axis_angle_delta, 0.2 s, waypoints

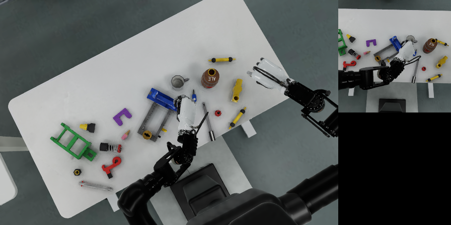R 408 -351 254, 4 37 -93, 93 32 17, 24, tips -67 134 179, -67 174 195, -65 125 143, -84 131 131, -103 137 120. L 465 -73 117, 37 1 -93, 47 -86 18, 29, tips 39 113 195, 41 175 210, 45 124 155, 66 127 146, 87 134 139. Camera 343 54 1395, 9 -5 -99, -48 -88 0

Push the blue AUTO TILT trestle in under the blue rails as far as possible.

right position: 0.0 0.0 0.0; rotation: 0.47 0.17 -0.87 0.1; gripper: 2.9; thumb: 0.0 0.1 0.0; index: 0.0 0.0 0.0
left position: 3.4 2.5 -1.2; rotation: -0.60 0.80 0.05 13.9; gripper: 2.9; thumb: 0.0 0.0 0.0; index: 0.0 -0.1 0.0
